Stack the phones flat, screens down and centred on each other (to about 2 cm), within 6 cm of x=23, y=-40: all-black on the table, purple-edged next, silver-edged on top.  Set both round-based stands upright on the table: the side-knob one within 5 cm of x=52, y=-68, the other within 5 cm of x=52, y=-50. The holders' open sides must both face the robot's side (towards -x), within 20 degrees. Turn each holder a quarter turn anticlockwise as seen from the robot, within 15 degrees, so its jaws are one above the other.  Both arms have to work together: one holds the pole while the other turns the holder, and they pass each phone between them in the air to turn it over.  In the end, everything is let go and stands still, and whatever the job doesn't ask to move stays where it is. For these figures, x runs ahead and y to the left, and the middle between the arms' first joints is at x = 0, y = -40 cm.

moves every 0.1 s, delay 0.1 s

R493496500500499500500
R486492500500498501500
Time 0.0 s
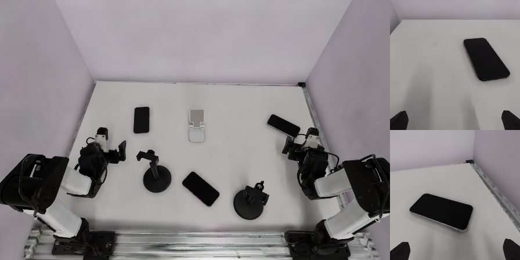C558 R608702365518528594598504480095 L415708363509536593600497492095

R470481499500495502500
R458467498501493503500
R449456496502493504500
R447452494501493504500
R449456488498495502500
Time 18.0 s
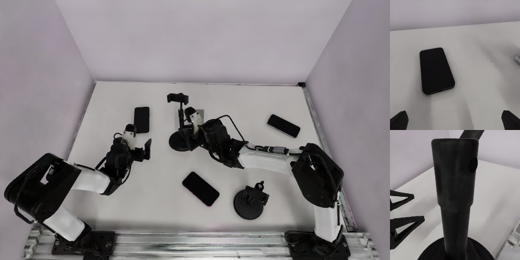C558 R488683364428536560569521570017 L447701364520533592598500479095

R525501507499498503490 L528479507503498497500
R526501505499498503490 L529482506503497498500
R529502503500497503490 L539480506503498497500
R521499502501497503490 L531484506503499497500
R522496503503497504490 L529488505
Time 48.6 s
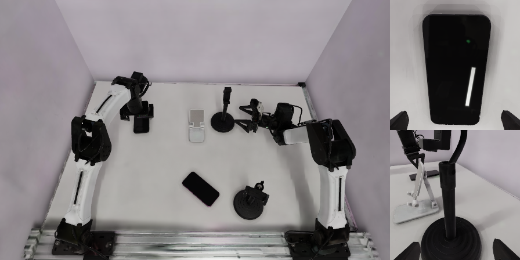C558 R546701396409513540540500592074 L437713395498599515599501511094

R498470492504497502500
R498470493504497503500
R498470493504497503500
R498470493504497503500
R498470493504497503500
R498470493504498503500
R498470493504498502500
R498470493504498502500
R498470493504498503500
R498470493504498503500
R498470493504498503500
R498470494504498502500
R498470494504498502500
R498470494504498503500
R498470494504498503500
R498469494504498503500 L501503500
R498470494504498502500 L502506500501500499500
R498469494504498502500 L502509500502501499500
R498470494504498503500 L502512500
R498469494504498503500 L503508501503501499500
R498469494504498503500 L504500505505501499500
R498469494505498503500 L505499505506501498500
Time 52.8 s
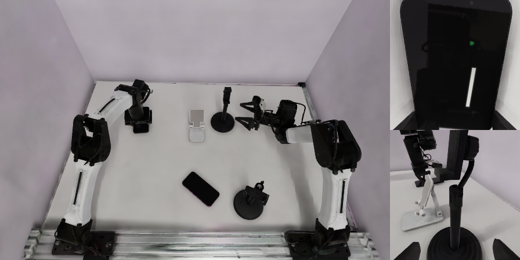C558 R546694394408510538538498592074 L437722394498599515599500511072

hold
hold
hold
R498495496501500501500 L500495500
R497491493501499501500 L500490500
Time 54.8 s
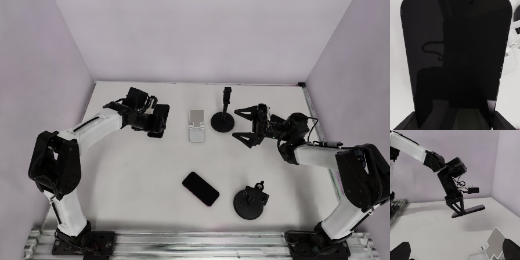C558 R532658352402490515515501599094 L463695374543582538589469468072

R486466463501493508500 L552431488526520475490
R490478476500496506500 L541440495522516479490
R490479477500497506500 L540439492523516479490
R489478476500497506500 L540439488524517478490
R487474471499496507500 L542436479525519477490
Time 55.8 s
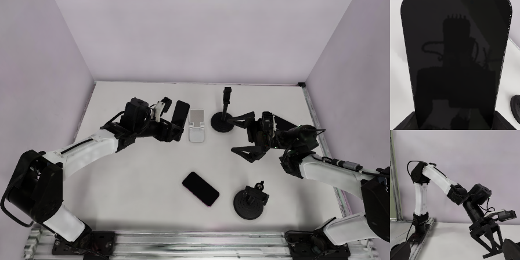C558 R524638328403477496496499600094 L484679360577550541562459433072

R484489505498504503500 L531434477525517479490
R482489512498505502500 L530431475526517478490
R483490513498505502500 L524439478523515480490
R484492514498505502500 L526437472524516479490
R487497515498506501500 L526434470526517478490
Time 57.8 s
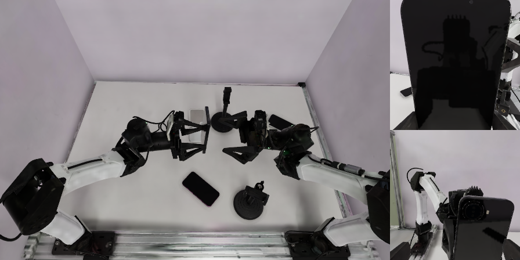C558 R518633327403475497497501600094 L506648332599491508507490401072

R496502507500503501500 L505479486510506492490
R499500503 L504481488510505492490
R500498502 L503482490509504493490
L502482492508503494490
L502483493507502494490
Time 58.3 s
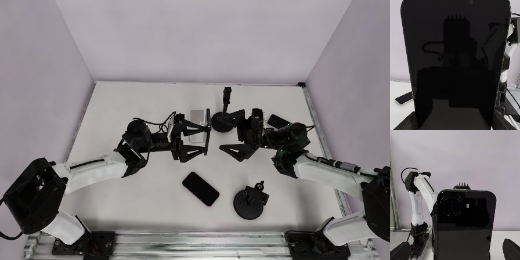C558 R517634329403475499499502600094 L507647330599489504503493400072

L501484494507502494490
L501484494507502494490
L501484495506502495490
L501485495506502495490
L501486495506502495490
L501485495506502495490
L501486495506502495490
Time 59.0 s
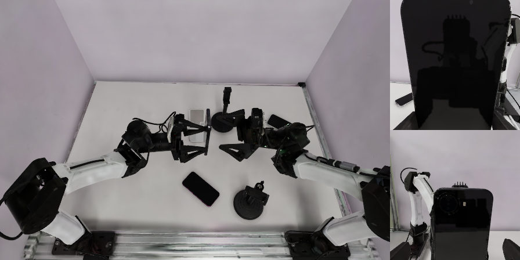C558 R517634329403474500499502600094 L507646330599488503503494400072

L501485495506502495490
L501486495506502495490
L501486495506502495490
L501486495506502495490
L501486495506502495490
L501485495506502495490
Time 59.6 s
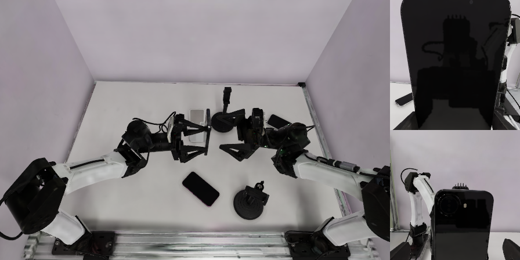C558 R517633329403474500499501600094 L507646330599488503503494400072

L501486495505502496490
L501489496504502496490
L501490497504501497490
L501490498503501497490
L501491498503501498490
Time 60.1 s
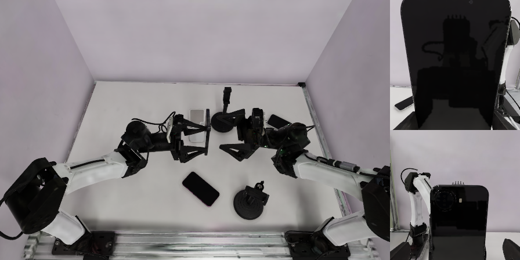C558 R517633329403474500499501600094 L507645329599486502501497400072

L501491498503501498490
L501491498503501498490
L501491499502500498490
L501491499502500498490
R497501500 L501494499
R493502501 L500496499501500499490
R487502501499500501500 L500498500
R483501500 L500499500
R485500500 L500500500500500500490
R487498500
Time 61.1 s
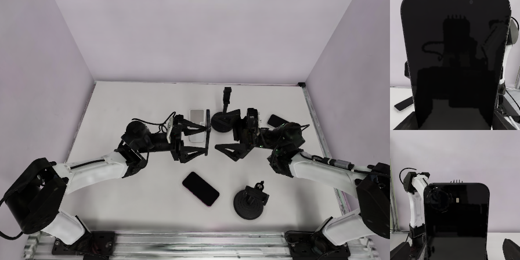C558 R512634329404474499499502600094 L507645329599486501501497400072

R490497501
R490498501
R490500501
R492502501
R492503501
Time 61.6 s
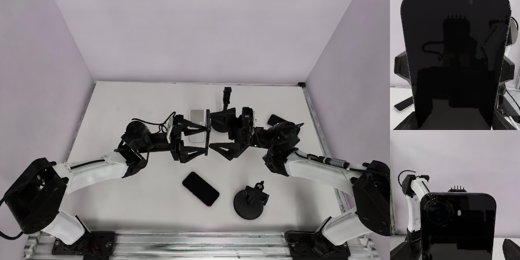C558 R509632329404471499499500600094 L507645329599486501501497400072

R491503501497500498500
R493504501497500498500
R495505501497499498500
R497506501497500498500
R497506501498500498500
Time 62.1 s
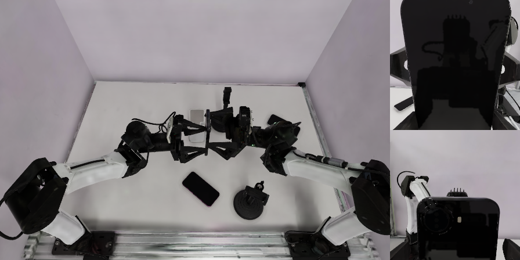C558 R508632329404471499499500600094 L507645329599486501501497400072

R498504500
R498505500
R498505500
R498505500498499498500
R498504500
R498505500498499498500
R498504500
R498505500498499498500
R498505500498499498500
R498505500498499498500
R498505499498499498500
R498504499
R498504499
R498504499
R498503499
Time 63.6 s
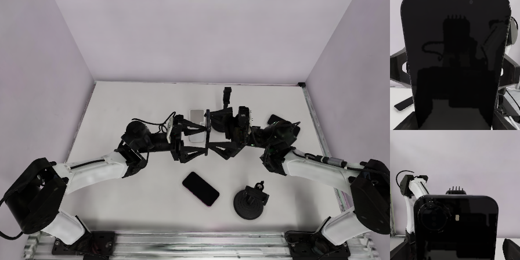C558 R507632329404472500500501600094 L507645329599486501501497400072

R498503499
R498503499
R498504499
R498503499
R499503499
R499503499
R499502498
R499502498499499499460
R499502498499499499460
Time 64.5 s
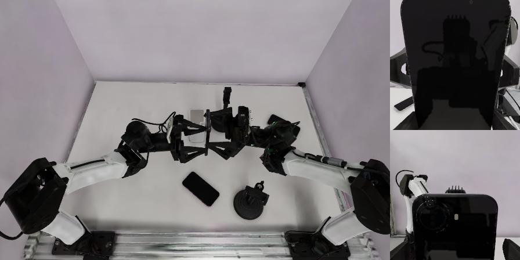C558 R507632329404472500500501600081 L507645329599486501501497400072

R499502498499499499460
R499502499499500499460
R499502499499500499460
R499502499499500499460
R499502499
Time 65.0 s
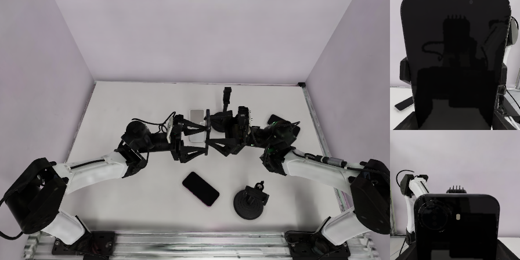C558 R507632329404472500499501600072 L507645329599486502501497400072

R499502499
R499502499
R499502499
R499502499
R499502499
R499502499
R499502500
R500502500 L500500499500500500524
R500502500 L500500500500500500524
L500500500500500500519
R504494501502500503490 L500502500
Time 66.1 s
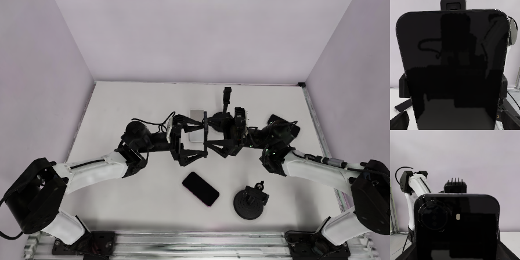C558 R505635329403477500498506600072 L507644328599485501501498400094

R506490501504501505490 L500503500
R506489501505501505490 L500504500
R506489501505501505490 L495505501
R506489501505501505490 L489506501
R506489501505501505490 L482512501499500504500
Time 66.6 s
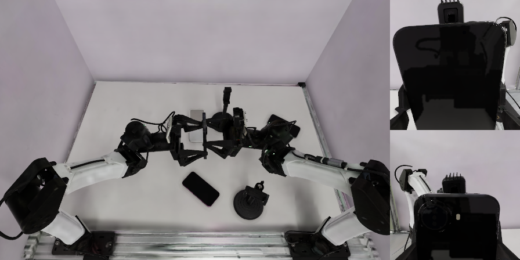C558 R505636329403478500498506600072 L507644328599484500500499400094

R506489501505501505490 L476517500500500507500
R510493502505501503490 L481523500504500512500
R513497503505501500490 L490529498506501517500
R522509507504503493490 L501541495507503522500
R530520508503503486490 L506550495507504526500
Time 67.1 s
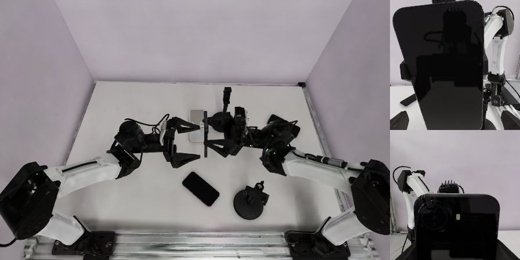C558 R507636331403478502501504600072 L502650327600495499499506400094

R526518502502502487490 L505538497505503521500
R525521501502500486490 L505533495506504520500
R522528500502499484490 L504534493505505521500
R520532501500499483490 L503531494504504520500
R520539504499500481490 L502533495504504522500
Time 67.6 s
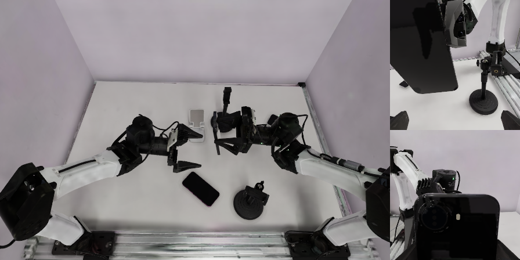C558 R516644336400495508507502600072 L505660326599516495492516402094

R519541503500499481490 L501538496504503523500
R516536501500498483490 L501538497503503522500
R516536502501498483490 L499540496503503524500
R515534504501497482490 L498541496503503526500
R512527504502496484490 L497536497503503523500
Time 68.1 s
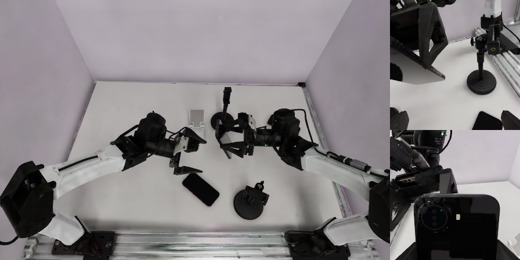C558 R522661340403519511512503599072 L507668325593537493484522404094

R512528509502496483490 L495536496503504525500
R514534511501496481490 L493538495503504526500
R512532509500496484490 L493533495502503524500
R517533510499495482490 L492533493502504525500
R519533511499494481490 L490534493502504527500
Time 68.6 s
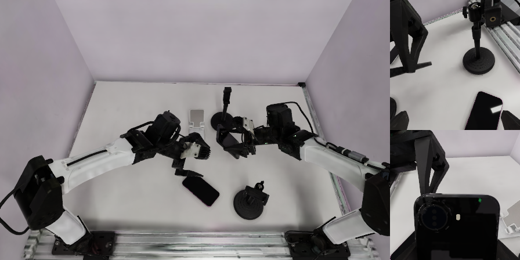C558 R526673345409540511511499599072 L508675324582557492474524407094

R516522509499494485490 L490529495501503523500
R520523511498494484490 L489531494501504525500
R523525510497493482490 L487532493502504527500
R520519509497493485490 L489527494501504523500
R523522511496493484490 L487529492502505526500
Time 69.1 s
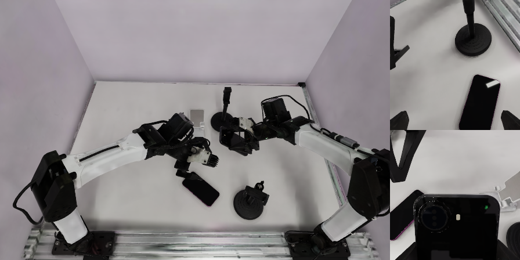C558 R533683353421560509507495600072 L510682324567574492463524410094

R526524508494493483490 L484532492502505528500
R522520507494493485490 L484533494503506531500
R519517503494494488490 L483535493504506533500
R513509495494495494490 L478536493504507535500
R506502491494496498490 L474535493505507535500
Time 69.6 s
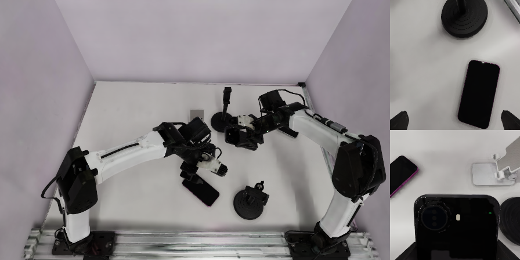C558 R540692359434575504501496600072 L511691323544589494451519415094

R502497492495498501490 L471533494505508535500
R500495494496498502490 L468531494505508535500
R499494495496499503490 L468530495504508533500
R499494495496499503490 L467529496503507530500
R498493496496499504490 L468522495501505524500
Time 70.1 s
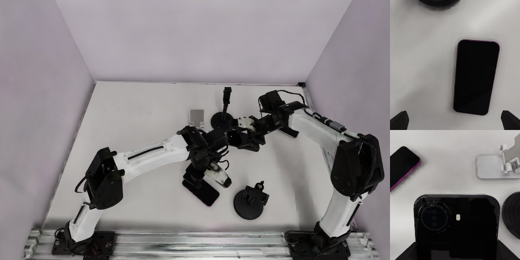C558 R541693358436577502500497600072 L509701323516599499438509422094

R498493496496499504490 L471519496500503519500
R498493496496499504490 L475515497499502514500
R498493496496499504490 L478514497499502512500
R498493496496499504490 L479517495498501511500
R498494496497499504490 L479519494497501511500
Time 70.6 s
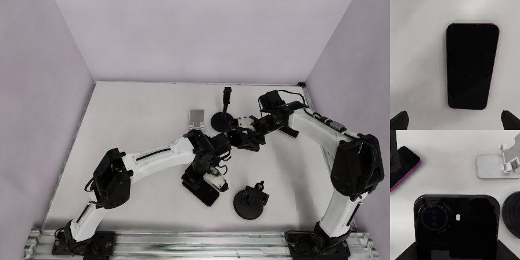C558 R541692358436577502500498600072 L507705324507600502436506424094

R497496495497498504490 L480519494497501511500
R497498495497498503490 L481518494497500510500
R496498496498499503490 L482519494497500509500
R497498497498499503490 L481520494496500509500
R497497497499499503490 L482517494497500509500
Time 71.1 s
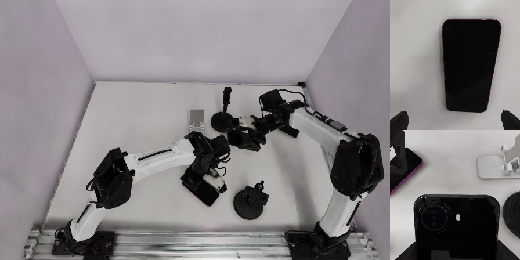C558 R542692358435576501500499600072 L505708324506600502435505424094

R497497497499499503490 L483513495497500509500
R497497497499499503490 L483512495497500509500
R497497497499499503490 L482512494496500509500
R497497497499499503490 L482511494496500509500
R497498497 L482511494496500509500
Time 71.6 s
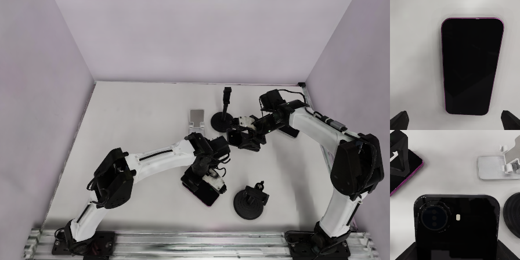C558 R541692357434576500500500600072 L506709324506600502435506424094

R498499498 L482511494496500509500
L482511494496500509500
L482511494496500509500
L482511494496500509500
L482510494497500509500
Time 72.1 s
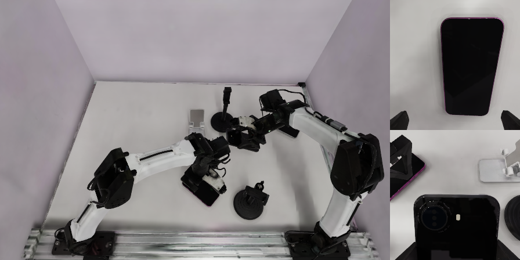C558 R541691357433575499499500600072 L506710324505600502435505424094

L484507495497500507500
L487503496498499506500
L491500497498499504500
L492500497499499503500
L493500498499499503500
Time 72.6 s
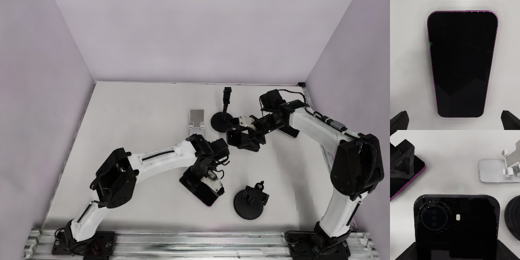C558 R541691357433574499499500600072 L503711323501600500434501425094

L493500498
L494499499
L494499499
L494499498
L494499498
L494499499
L494499499
L494499499
L494499499
L493502499
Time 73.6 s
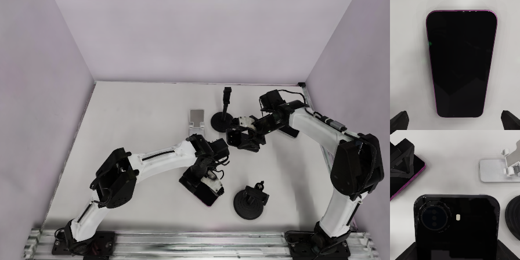C558 R541692357433574499499500600072 L503711323501600500434501425094

L494505499
L495508499
L495510499501499502500
L497509500
L499509502
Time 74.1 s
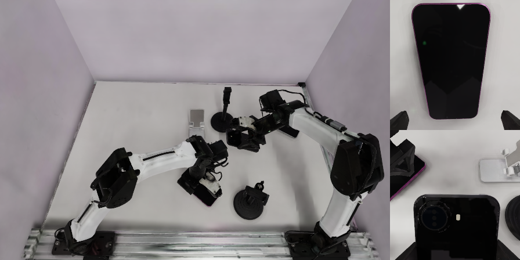C558 R541692357433574499499500600072 L500714321496600499434497425094

L501508503
L502508503
L501509503502499498500
L502510503503499498500
L502509503
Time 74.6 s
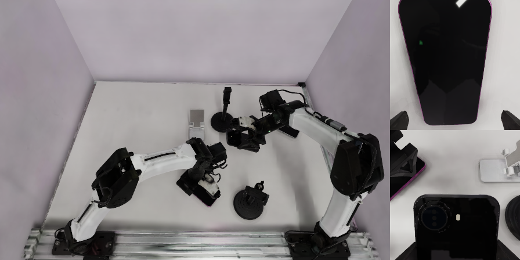C558 R541692357433574499499500600072 L499717321496600499434497425094

L503506503503499498500
L504506504503499498500
L503506503
L503507502
L503509502
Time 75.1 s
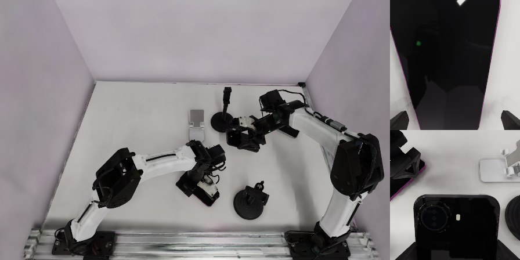C558 R541692357433574499499500600072 L499719322496600501434498425094

L503509501
L503509501
L503508501
L503507501
L503507500
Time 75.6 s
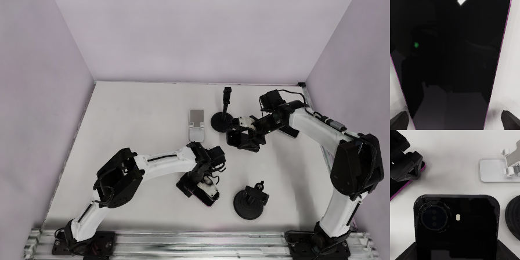C558 R541692357433574499499500600072 L499722322496600501434498425094

L503507500
L502508500
L502508500
L500500500500500500500
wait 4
L502499501
L502499501500500499464
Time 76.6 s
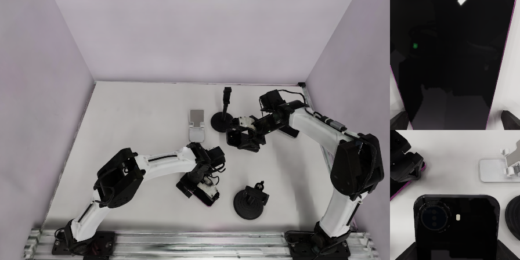C558 R541692357433574499499500600072 L499722322496600501434499425094

L502499501500500499464
L502499501500500499477
L502500501500500499489
L502499500500500499488
L502500500500500499488
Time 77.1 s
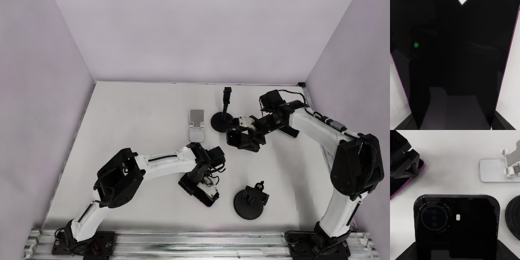C558 R541692357433574499499500600072 L499722322496600502434499425071

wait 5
L501496501
L501492500
L501483500
L501475500
L499465499499498496490
L499458499498497493490
L496453497497496487490
L494446496495494482490
L491443496495493478490
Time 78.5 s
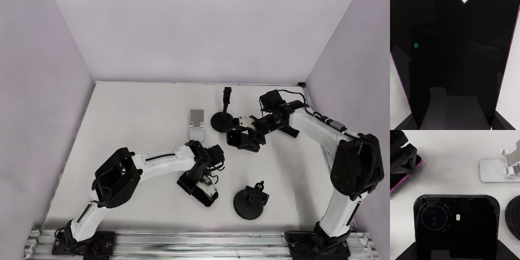C558 R541692357433574499499500600072 L496717321498600498436497423071

L494446496494492476490
L497452494494492475490
L499455493493493475490
L500456493493493475490
L501454494493492474490
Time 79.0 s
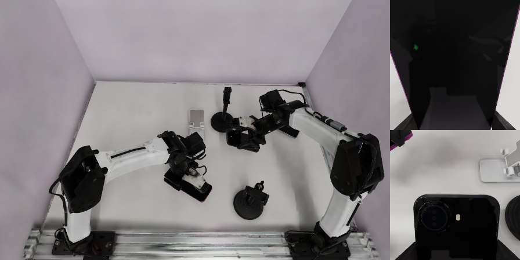C558 R541692357433574499499500600072 L489704319518598491443503418071

L502452494493492473490
L502451493493492473490
R494502496499500497490 L502451492493493473490
R488504492498499495490 L501451491493493472490
R477508485498499491490 L501454491493494473490
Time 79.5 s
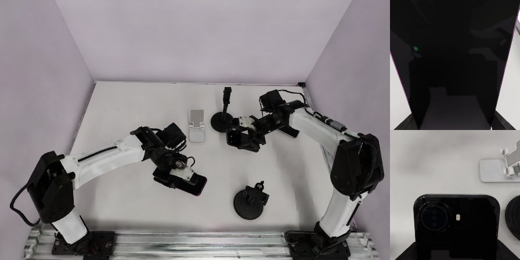C558 R540692357433575499499501600072 L485694317540591487454508412071

R468513479497499487490 L502455491493494474490
R469514480497500486490 L505459493494496477490
R470515482498501484490 L505461493495496478490
R472517486499503483490 L504462493495496479490
R470519487500504482490 L502462492495496478490
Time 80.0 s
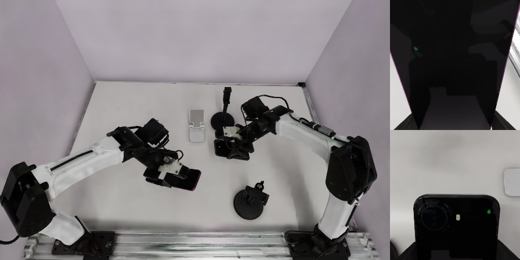C558 R528694346442581494494503600072 L482686315556582485462509408071

R467524484500504481490 L501459493496496478490
R468528482500504480490 L501458493496496477490
R470528483501505480490 L502458493496497477490
R471526484502506481490 L502459493496497477490
R471524484503506482490 L501459493496497477490
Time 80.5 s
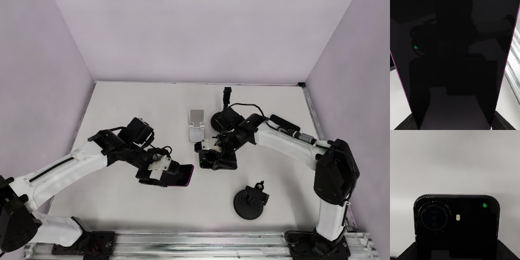C558 R513699335456590493493504600072 L478679314569571486471510405071

R471524483504506482490 L500459492497498477490
R474526485504506484490 L500458492497498477490
R479527488504506485490 L500459492498499478490
R485527493504506487490 L501461492498499480490
R491522500504506489490 L503466493499501482490
